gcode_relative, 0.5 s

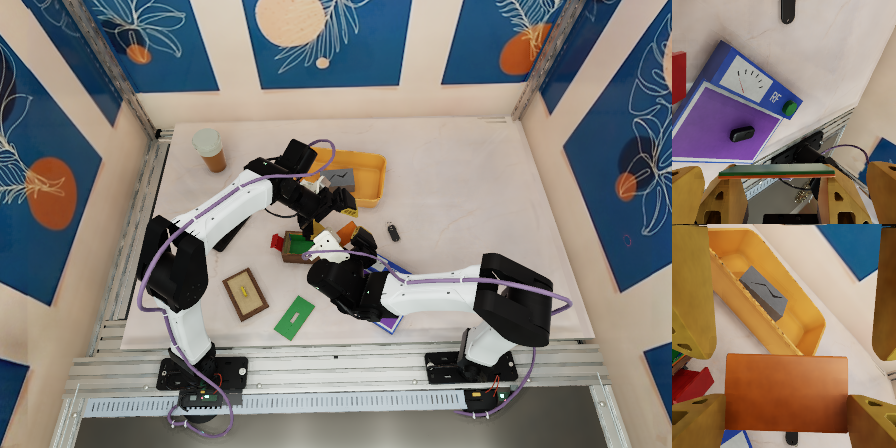R 260 -37 151, 95 -1 -31, 21 -71 67, 59. L 293 -17 168, -13 -71 -69, 22 -70 68, 84. Camera -172 -12 961, 51 0 -86, -2 -100 -2

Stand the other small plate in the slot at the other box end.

T1 G91 G1 X0.0 Y0.0 Z0.0 A0.0 B0.0 C0.0 S49.1
T2 G91 G1 X-0.9 Y-2.7 Z-3.0 A0.3 B0.5 C-0.6 S85.0
